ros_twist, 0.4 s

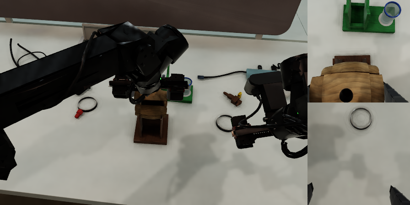R 330 -239 151, 45 13 -88, 28 -96 0, 88. L 428 5 145, 51 0 -86, 3 -100 2, 80. Camera -37 -53 611, 68 7 -73, 11 -99 0

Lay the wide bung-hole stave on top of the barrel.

right_twist: {linear: {x: 0.000, y: 0.000, z: 0.000}, angular: {x: 0.00, y: 0.00, z: 0.00}}
right_gripper: {position: 0.088}
left_twist: {linear: {x: 0.000, y: 0.001, z: -0.020}, angular: {x: 0.01, y: 0.01, z: 0.01}}
left_gripper: {position: 0.068}
